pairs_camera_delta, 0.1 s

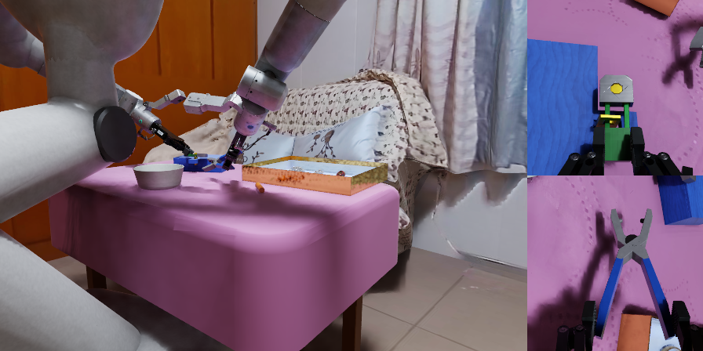R -80 -50 894, -31 44 84, 32 -79 53, 56. L -231 -74 1088, 78 58 -22, -26 -1 -96, 18. Camera 180, -1 -98 -17

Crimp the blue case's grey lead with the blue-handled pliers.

R: position x=-9 y=-3 z=+12 rotation rx=+6.4 ry=+2.8 rz=-4.5 grip=-3 | L: rotation rx=+0.0 ry=+0.1 rz=+0.0 grip=-18
